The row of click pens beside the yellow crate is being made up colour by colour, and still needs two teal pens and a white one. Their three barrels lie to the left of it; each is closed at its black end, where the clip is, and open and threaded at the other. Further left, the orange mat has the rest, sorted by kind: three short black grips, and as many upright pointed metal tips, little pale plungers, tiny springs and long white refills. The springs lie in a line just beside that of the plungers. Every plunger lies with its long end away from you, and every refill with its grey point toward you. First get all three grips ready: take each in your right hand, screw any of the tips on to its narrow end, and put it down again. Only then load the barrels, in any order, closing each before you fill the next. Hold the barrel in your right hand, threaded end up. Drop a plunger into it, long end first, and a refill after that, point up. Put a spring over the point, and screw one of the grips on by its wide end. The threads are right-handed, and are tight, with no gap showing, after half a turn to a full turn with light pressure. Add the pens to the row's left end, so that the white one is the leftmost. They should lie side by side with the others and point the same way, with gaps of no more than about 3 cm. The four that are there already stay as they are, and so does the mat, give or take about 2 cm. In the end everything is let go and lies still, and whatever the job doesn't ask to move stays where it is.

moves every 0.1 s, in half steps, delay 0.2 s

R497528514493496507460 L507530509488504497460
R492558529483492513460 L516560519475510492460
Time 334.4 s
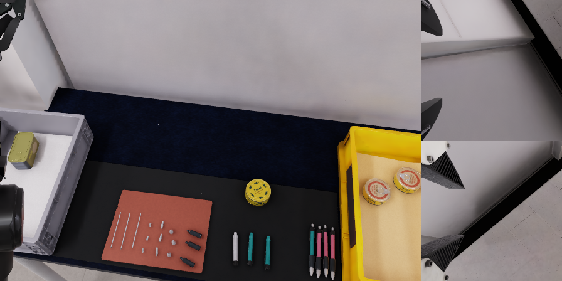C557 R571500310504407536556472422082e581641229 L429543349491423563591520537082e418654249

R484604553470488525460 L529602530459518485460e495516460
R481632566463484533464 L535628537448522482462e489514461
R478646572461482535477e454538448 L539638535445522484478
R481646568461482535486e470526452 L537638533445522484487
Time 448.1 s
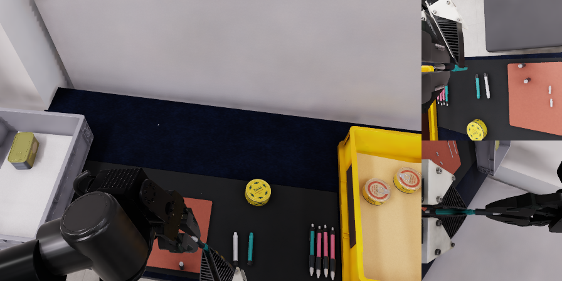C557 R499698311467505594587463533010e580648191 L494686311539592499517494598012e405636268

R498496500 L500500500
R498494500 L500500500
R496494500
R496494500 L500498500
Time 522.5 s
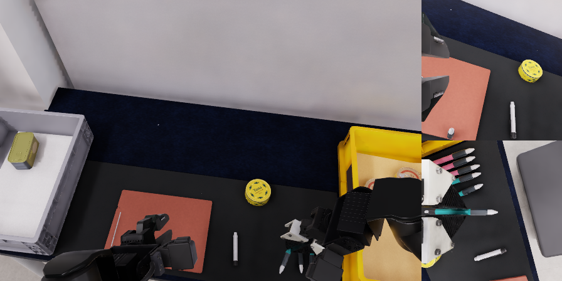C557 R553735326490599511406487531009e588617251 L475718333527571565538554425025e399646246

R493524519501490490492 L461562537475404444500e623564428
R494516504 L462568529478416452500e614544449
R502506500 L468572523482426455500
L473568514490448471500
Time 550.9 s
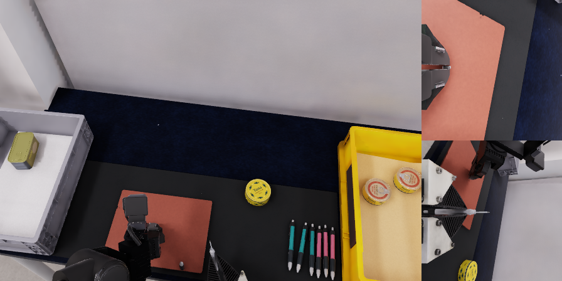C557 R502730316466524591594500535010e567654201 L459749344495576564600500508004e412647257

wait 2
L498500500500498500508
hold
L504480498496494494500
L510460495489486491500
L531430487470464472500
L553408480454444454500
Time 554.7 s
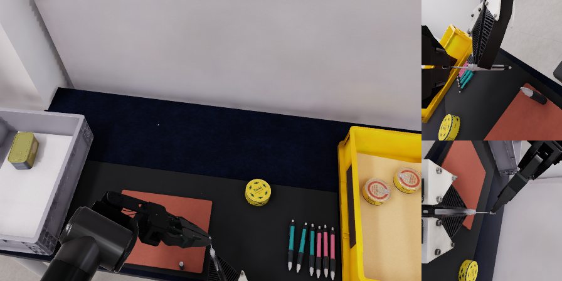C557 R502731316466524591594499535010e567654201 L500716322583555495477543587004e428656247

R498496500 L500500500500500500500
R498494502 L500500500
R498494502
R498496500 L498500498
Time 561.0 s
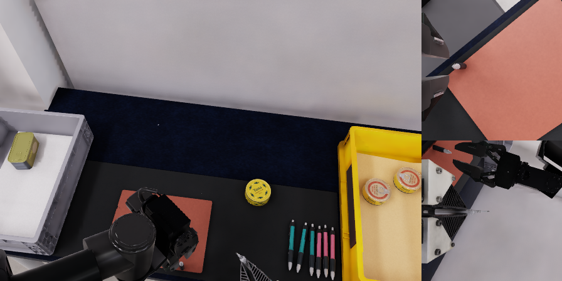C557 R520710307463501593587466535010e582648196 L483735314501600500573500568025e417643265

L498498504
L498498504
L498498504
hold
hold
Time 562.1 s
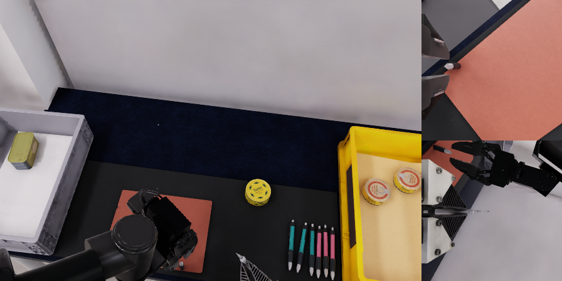C557 R520710307463501593587466535010e582648196 L482739316500600501574499568022e419644265

L499528492
L502520494
L502514494
L500508496
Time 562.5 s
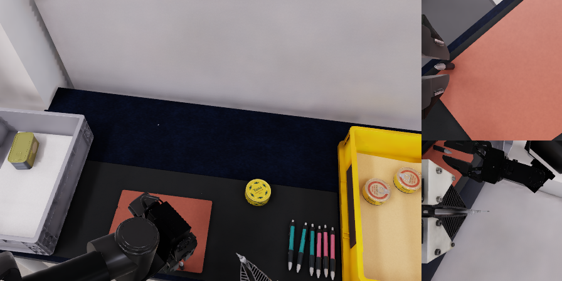C557 R520710307463501593587466535010e582648196 L482744316500600501574499568021e421644265

L502504494
L503502494
L504502496
L504502496
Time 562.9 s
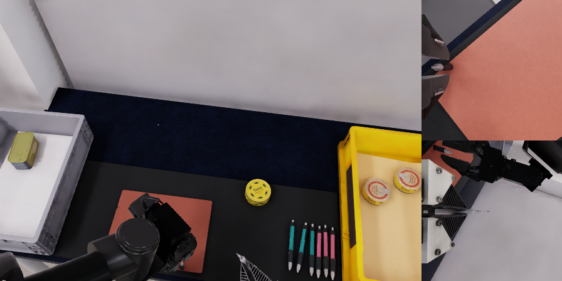C557 R520710307463501593587466535010e582648196 L482745316500600501574500568022e422644265

L502502496
hold
hold
hold
hold
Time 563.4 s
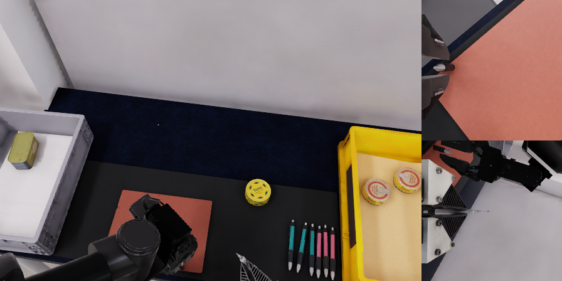C557 R520710307463501593587466535010e582648196 L482745315500600500574500568022e422645265

L500500500500500502478
L500500500500500502478
L500500500500502500485
L498498502500500500489
L498498504500500500489
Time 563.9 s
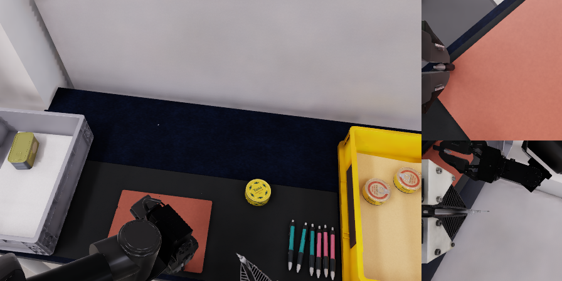C557 R520710307463501593587466535010e582648196 L483745315500600500574500567012e422645265

L498498502500500500489
L500500502
hold
L500480500
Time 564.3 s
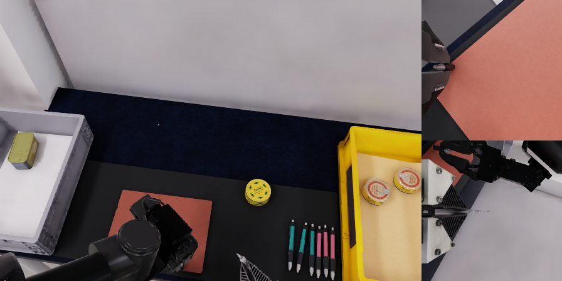C557 R520710307463501593587466535010e582648196 L482745315500600500574500567012e421644265

L502460500
L504420502498490494490
L506392502495482488490
R484494503 L508376501493474485490
R466490505 L510372495490468481490
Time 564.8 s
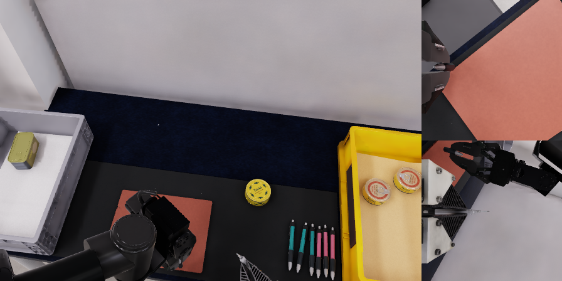C557 R519710307463501593587466535010e581648196 L482728315504600497567500574012e415642265

R444478507 L512366495490462477490
R430474506 L508362497490460477490e456476504
R428464506 L510362495488460477490e465472511
R432462506 L510362499490460477490
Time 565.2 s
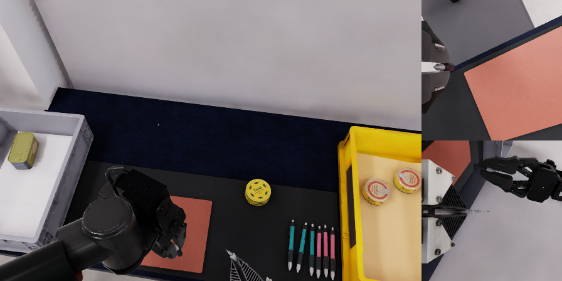C557 R511707309463501593587465535010e581648196 L483705313518598491547499588012e407639265

R450460504 L518380501492464479490
R462460501 L520396498493470483490e488464527
R480472500 L528434496495480488490e500472526
R490484499 L530466502500488494490
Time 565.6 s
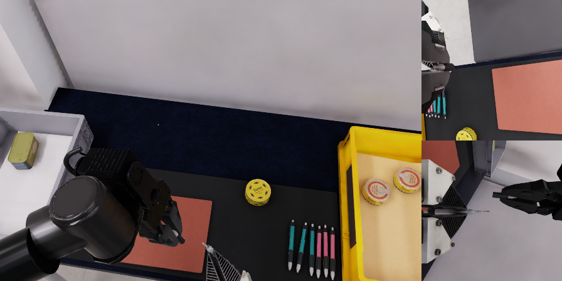C557 R499698310463500593588466535010e580649195 L486679313535593491520502598012e404634268

R498496498 L528494494
L522502494
R504504498 L510504499e499488508
R504504498 L504502502e495486508
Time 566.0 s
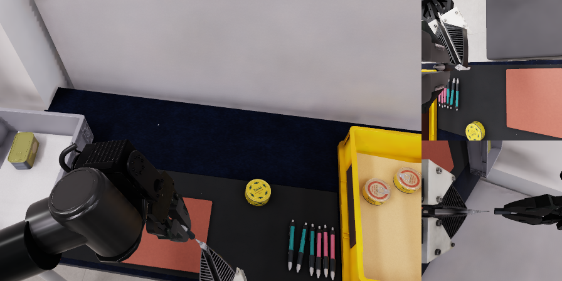C557 R498696310463500593588466535010e580648194 L491677312538592491517502598012e405632271

R504504498 L496500504
hold
hold
hold
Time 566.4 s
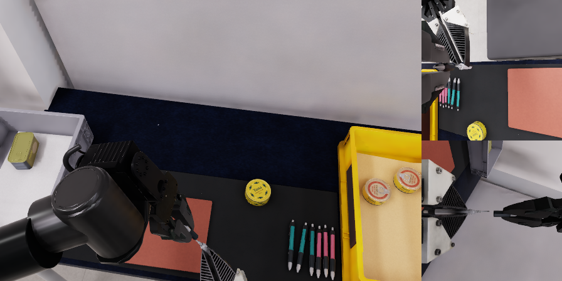C557 R499697310463501593587466535010e580648194 L491677312537592492517502599012e405631272

hold
L500504498
L500508496
L503516494
L507524493
L509524493
L510522495e502502498
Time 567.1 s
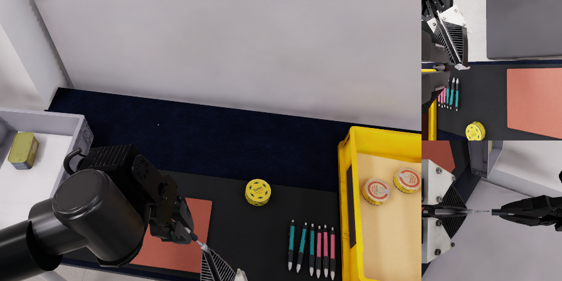C557 R499697310463501593587466535010e581648194 L492680311537592492517502599012e405631272

L506516498e500500500
L504510500
L502504502
hold
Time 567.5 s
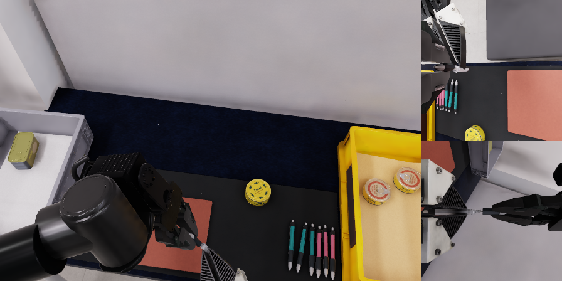C557 R499697310463501593587466535010e581648194 L493683311537592492517502599012e406632271

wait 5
L502506502
L502510504
L502508502
L502506500
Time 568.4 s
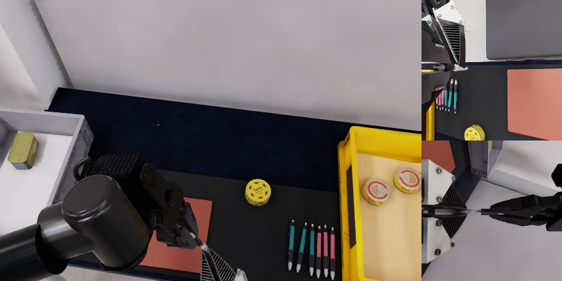C557 R499697310463501593587466535010e581648194 L493684311537592492517502598012e406632271

L504506500
L502506500
L502506500
L502506500
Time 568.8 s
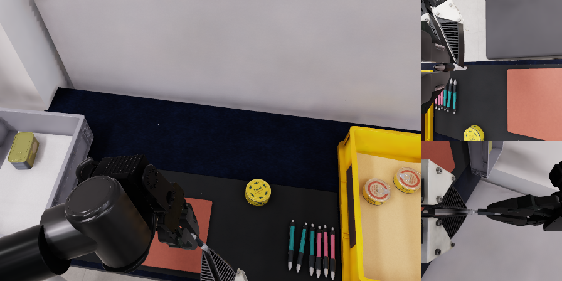C557 R499697310463501593587466535010e581648194 L494685311537592492517502598012e406633271

L504506500
L502506500
L502506500
L502506500
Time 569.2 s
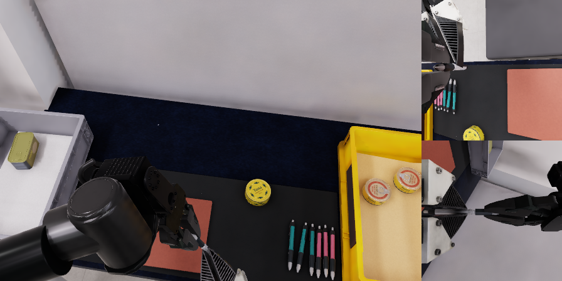C557 R499697310463501593587466535010e581648194 L495686311537592492517502598012e407634271

L502506500
L502506500
L502506500
L502504500
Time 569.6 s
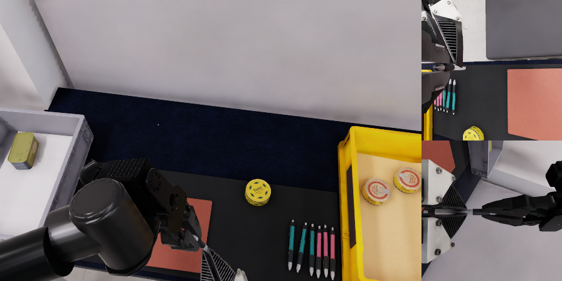C557 R499697310463501593587466535010e581648194 L495687311537592492517502598012e407634270

hold
R498498500
R496498500
R496498500
R496496500
R498496500
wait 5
L498498500
L498496500
L498496500
L496494500
L496492500
L496492498
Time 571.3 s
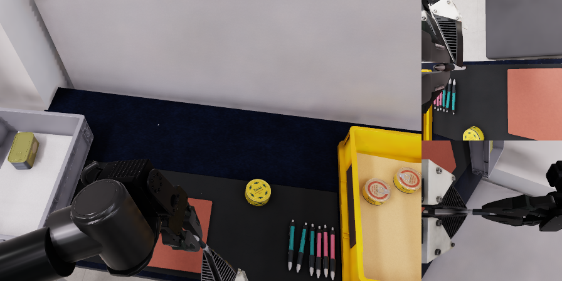C557 R499697310463501593587466535010e581648194 L495687311537592492517502599012e407634270

L496492498
L496494500
R502504502 L498496500
R502504502 L498496500
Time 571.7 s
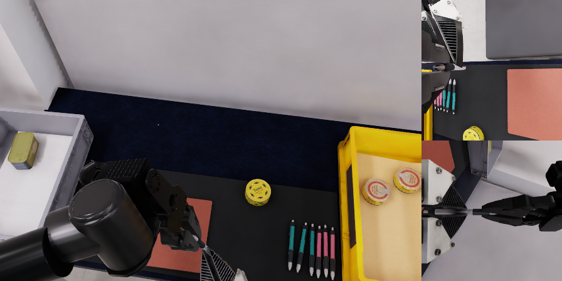C557 R499697310463500593587466535010e581648194 L495687311537592492517502599012e406634270

R502504502 L498496500506518498490
R502504502 L500500500514534497490
R502506500 L500504500522552496490
R502504500 L502506500526564496490
L502506500528568494490
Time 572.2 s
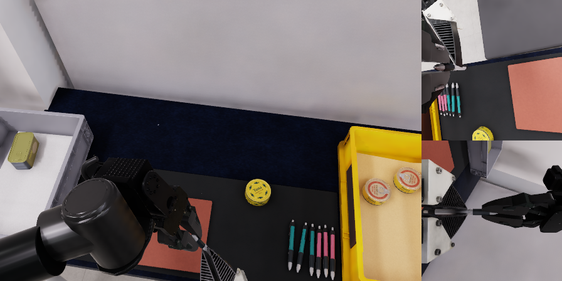C557 R499697310463500593587466535010e581648194 L495687311538592492539492592012e403632270

L502508498528568494490
L502508498526568496490
L500506498526568496490
L500504498528570496490
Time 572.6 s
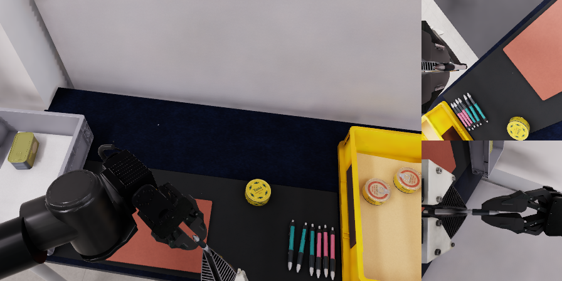C557 R499698310464501593587466535010e581648194 L495688311538592492580472554012e398627271

R498496500 L498502498528568496490
R498496500 L500502498526568496490
L500502498526568494490
L500502500526568494490
